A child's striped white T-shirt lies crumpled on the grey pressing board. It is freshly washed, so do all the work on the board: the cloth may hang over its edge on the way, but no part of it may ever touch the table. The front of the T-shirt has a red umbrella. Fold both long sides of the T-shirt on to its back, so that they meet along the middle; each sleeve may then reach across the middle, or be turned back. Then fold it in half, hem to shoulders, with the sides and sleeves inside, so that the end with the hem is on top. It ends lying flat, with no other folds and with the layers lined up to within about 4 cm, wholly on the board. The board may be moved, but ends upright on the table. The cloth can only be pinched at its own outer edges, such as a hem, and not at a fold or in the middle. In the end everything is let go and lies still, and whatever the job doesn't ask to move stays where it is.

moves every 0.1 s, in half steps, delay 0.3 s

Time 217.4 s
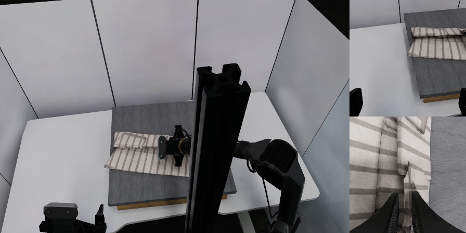C549 R493728410456573553499441580012 L436694335501546589600503498100

R504474513503506507490
R503474515503506507490
R504476513503504505490
R504478511503504505490
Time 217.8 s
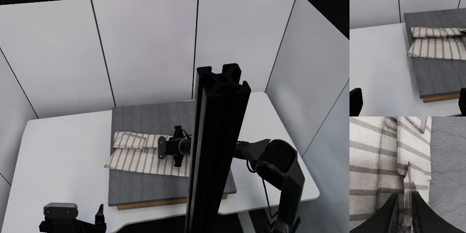C549 R493728410456572553500441581012 L436694335501546589600503498100

R503478509
R501480508
R501484508
R501488506
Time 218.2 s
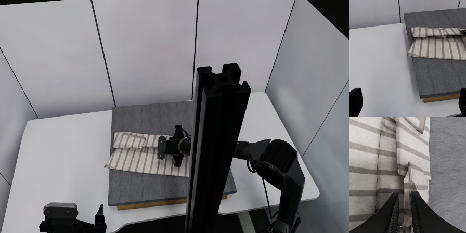C549 R493727410456572554502441581012 L436694335501546589600503498100

R499492504
R500496502
hold
hold
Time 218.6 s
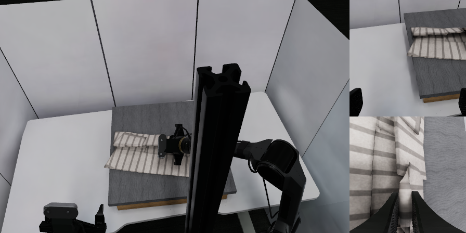C549 R493726411456571555503440580012 L436694335501546589600503498100

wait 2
R500500500500498500523
R500500500500498500523
R498500500500500500516
hold
